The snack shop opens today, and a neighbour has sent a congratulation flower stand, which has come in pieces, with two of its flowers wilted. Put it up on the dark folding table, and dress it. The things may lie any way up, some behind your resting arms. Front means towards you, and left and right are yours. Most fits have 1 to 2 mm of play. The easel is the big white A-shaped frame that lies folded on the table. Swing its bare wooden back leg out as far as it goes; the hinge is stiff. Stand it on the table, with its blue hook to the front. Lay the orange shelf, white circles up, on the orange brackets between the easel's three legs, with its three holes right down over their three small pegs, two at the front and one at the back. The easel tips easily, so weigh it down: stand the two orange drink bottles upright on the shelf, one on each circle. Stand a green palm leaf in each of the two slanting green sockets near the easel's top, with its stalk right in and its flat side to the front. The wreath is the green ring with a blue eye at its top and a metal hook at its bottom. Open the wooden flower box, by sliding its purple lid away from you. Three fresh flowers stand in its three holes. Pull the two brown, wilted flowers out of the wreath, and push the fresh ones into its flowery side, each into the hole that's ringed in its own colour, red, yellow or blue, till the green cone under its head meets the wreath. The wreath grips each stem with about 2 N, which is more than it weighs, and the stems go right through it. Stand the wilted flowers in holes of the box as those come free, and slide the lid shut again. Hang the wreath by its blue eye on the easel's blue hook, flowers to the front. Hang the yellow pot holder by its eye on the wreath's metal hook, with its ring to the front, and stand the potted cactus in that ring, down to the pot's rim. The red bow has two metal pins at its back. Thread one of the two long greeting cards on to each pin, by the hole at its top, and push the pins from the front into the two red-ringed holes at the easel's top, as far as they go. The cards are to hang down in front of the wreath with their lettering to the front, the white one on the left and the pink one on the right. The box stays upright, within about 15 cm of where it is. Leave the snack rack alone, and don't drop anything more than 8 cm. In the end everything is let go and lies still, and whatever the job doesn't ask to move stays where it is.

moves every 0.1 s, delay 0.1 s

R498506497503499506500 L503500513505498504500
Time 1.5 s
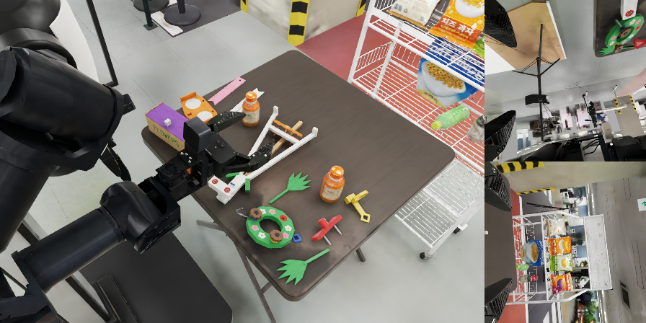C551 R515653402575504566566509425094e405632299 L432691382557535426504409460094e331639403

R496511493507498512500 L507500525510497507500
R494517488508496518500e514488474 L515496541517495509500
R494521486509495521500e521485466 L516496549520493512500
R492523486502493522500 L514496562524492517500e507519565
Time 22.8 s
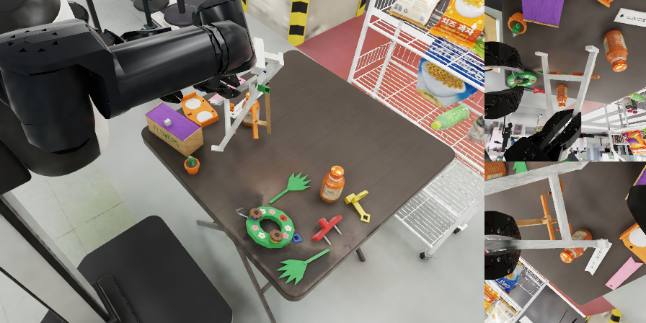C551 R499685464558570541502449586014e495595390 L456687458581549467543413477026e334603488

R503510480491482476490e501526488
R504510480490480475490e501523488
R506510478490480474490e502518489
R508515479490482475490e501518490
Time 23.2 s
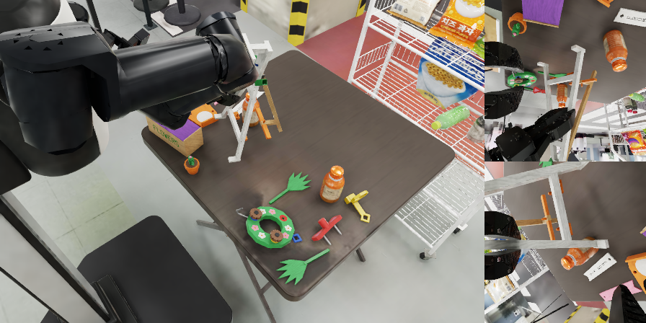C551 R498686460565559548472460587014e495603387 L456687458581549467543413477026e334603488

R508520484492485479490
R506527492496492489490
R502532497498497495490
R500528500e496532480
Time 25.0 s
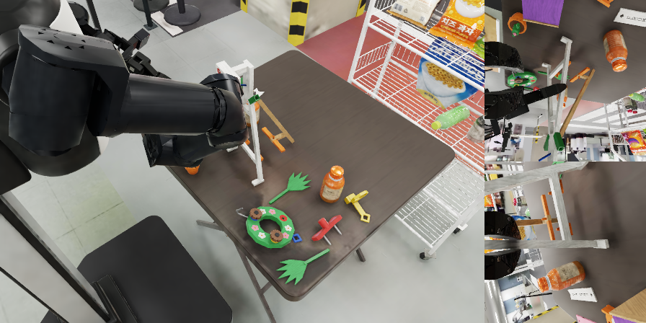C551 R500705454568549554450478584014e492624373 L456687458581549467543413477026e334603488

R500506501e499511487
R499505501e499512485
R501507498
R500506501
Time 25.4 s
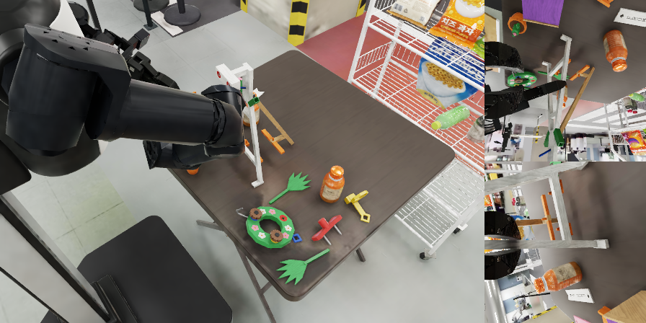C551 R500708454568549554450478584014e491627370 L456687458581549467543413477026e334603488

R500505500
R500500500
R500500500500500500490
hold
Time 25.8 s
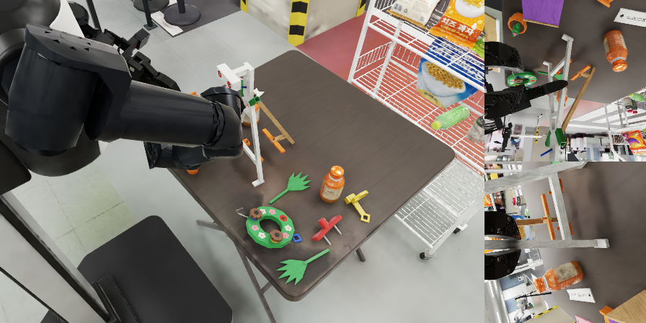C551 R500708455569548554450477583014e491628370 L456687458581549467543413477026e334603488

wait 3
R499501500500500500516
R499500499500500500516
R499500499500500500514
R499500499500500500506e501505491
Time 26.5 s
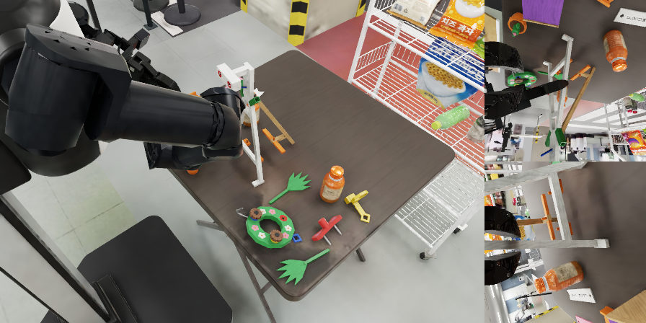C551 R500708455569548555450477583024e490628370 L456687458581549467543413477026e334603488

R493495494e502505488 L503510507506502504500
R488493487 L506520514511503508500
R482487484 L511528523517505511500
R482482481 L513534528520507514500
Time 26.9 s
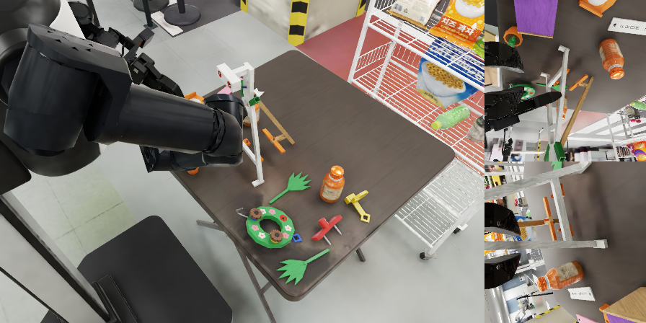C551 R497705452569548554450477584028e491629366 L456694462575560471550421465026e336606488

R485481480e511499482 L516535531522507514500
R486482482e509502478 L516536531522507514500
R490489484 L514537528521508514500
R491491491 L514536530521507514500
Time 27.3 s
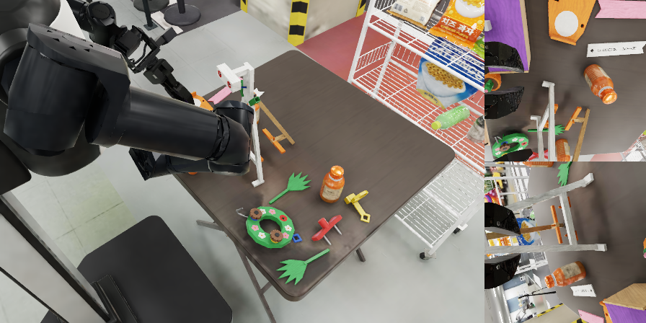C551 R491698444569547554450477583028e495628361 L461709474557581486559448438026e348616488

R496495495 L513536530521507514500
R499498498e500506485 L513536528521507515500
Re499508483 L511531524518506513500e541521490
R500502498 L511526519515505510500e536517489
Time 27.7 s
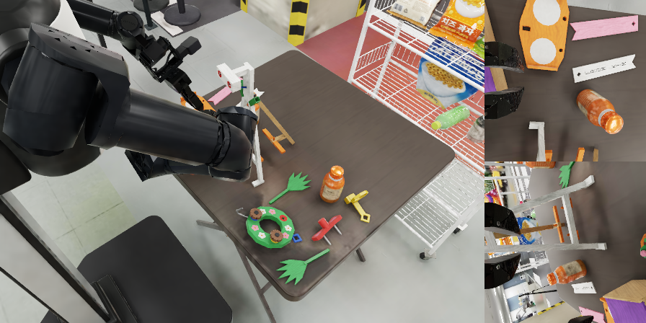C551 R490696443569547555450477583028e495629358 L465724485538592507559482421026e365624487

L506520516511503508500
L505514511507503506500
Re499504492 L503507506504501503500
Re499503492 L501502503
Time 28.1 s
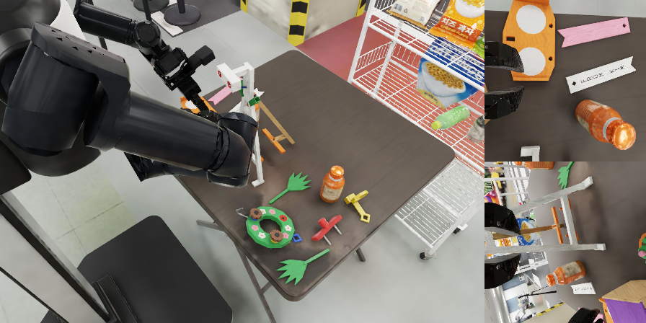C551 R489696443569548555450477583028e495630356 L468731491529594518556499417026e375628484

hold
hold
hold
L502509501
L505518502
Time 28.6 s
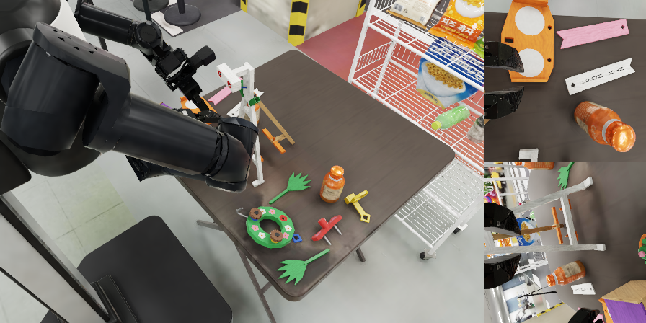C551 R489696443569548555450477583028e494631355 L468732491529594519556500417026e376629483

L505521501
L505518502
L504513503
L503510503
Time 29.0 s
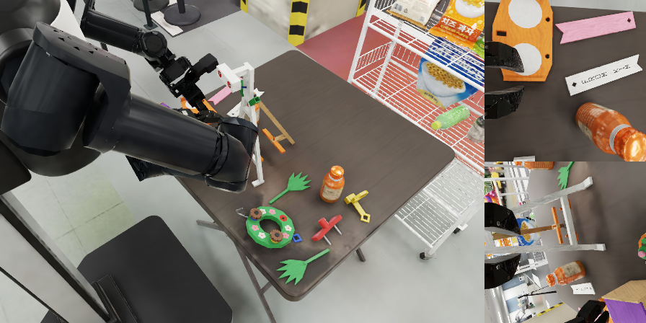C551 R489696443569548555450477583028e494631355 L470739492528594519556500417026e380631481

L503509503
L503509502
L503508501
L504508502
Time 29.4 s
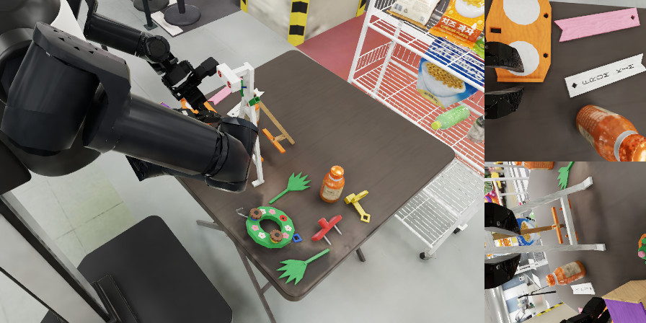C551 R489696442569548555450477583028e494631355 L471743493528594519556500417026e383632479

L503505501500501500474
L501502501500501500474
L500501499500500500480
L499502498
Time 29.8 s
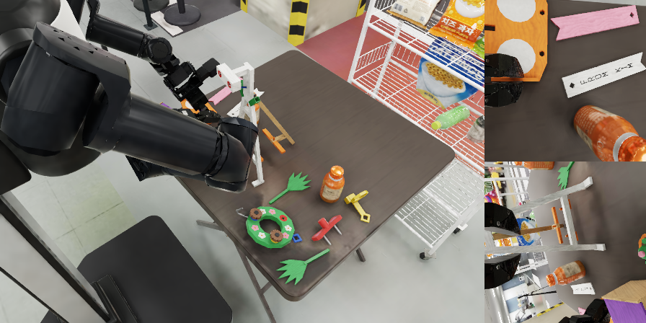C551 R489696442569548555450477583028e495630354 L472744494529594519556500417005e384632479

L499502498
L499502498
L499502498
L499501498
L499502498
L499502498
L499502498
R498496493495496503500 L499488498
R497493486490491506500 L498475498500501500496
R495486481485487509500 L497467497500511499496
R492483478482484510500 L495467495500520499496
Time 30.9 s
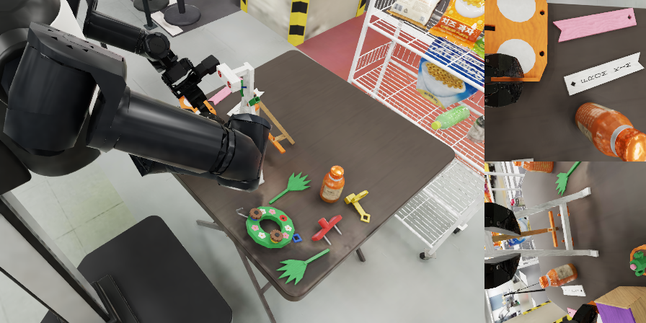C551 R489696438561558553445483582028e501623351 L471739492529594518553500415005e382630481

R491478478483483511500e533447472 L491471493500525500496
R492479477483483511500e526447471 L490474491500527500496
R493479477482483511500 L489475491501528500496
R495478479482484510500 L489475491501528500496
